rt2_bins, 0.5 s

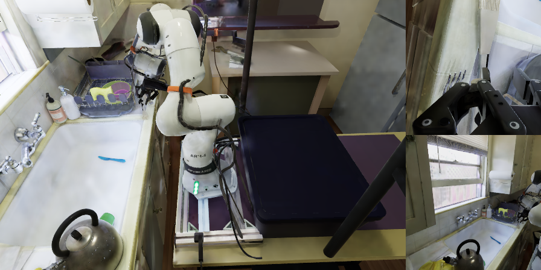R 325 -562 61, 41 15 -90, 85 30 43, 32. Camera -13 617 852, -1 -75 -67, -100 1 0

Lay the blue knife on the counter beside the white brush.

0 136 176 127 123 134 146 159
